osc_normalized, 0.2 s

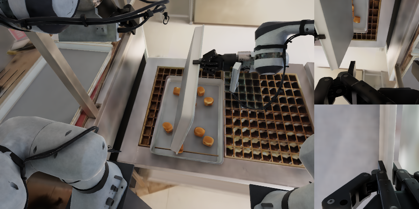R 527 16 122, 0 99 -11, 0 11 99, 12. L 349 241 397, 46 -2 -89, -3 100 -4, 88. Camera -106 7 719, 54 19 -82, 19 -98 -10

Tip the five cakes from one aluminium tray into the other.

[0.001, -0.034, 0.021, -0.087, 0.001, -0.005, 0.99, 0.000, 0.000, 0.000, 0.000, 0.000, 0.000, -1.00]
